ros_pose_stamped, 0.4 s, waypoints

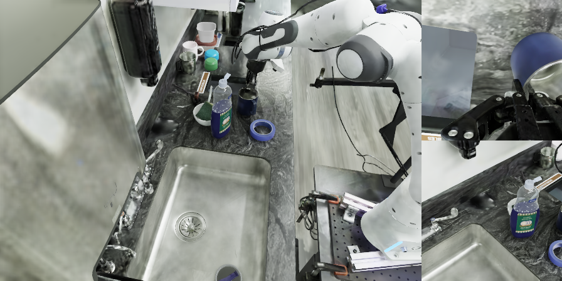R 506 -527 232, 17 3 -98, -16 99 0, 6. Camera 474 472 992, 13 -65 -74, -98 -19 0
pose: {position: {x: 0.5058, y: -0.5274, z: 0.2319}, orientation: {x: -0.082, y: 0.993, z: 0.008, w: 0.086}}
gripper: {position: 0.0060}

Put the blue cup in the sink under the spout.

pose: {position: {x: 0.5026, y: -0.5229, z: 0.2677}, orientation: {x: -0.082, y: 0.993, z: 0.006, w: 0.083}}
gripper: {position: 0.0003}
